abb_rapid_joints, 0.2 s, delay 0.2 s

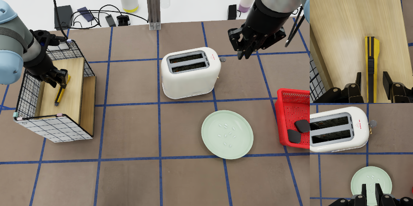R joints 89 -89 87 -91 -89 -2, 523 -246 349, 3 3 -100, 1 -100 -3, 17. L joints -80 -100 -100 -69 91 21, 553 355 186, 0 0 -100, -17 -99 0, 36. Camera 173 -23 799, 43 4 -90, -2 -100 -6
T_ROB_R: MoveAbsJ [88.9,-89.3,86.6,-91.2,-89.1,-2.0], vmax, fine, tool0;
T_ROB_R: g_MoveTo 16.8;
T_ROB_L: MoveAbsJ [-79.5,-100.2,-100.2,-68.9,90.5,21.0], vmax, fine, tool0;
T_ROB_L: g_MoveTo 35.7;

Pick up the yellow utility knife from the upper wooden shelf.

T_ROB_R: g_MoveTo 16.6;
T_ROB_L: MoveAbsJ [-79.6,-100.6,-100.8,-68.0,90.5,20.8], vmax, fine, tool0;
T_ROB_L: g_MoveTo 36.0;
